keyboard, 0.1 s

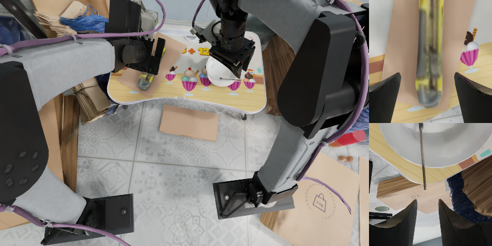R 193 459 327, 24 97 1, 64 -17 75, 29. L -99 503 374, 19 76 62, 95 0 -30, 74. Camera 571, 5 95 32, 100 -5 0

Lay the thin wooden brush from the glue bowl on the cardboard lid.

R> f2 x1 L> x1
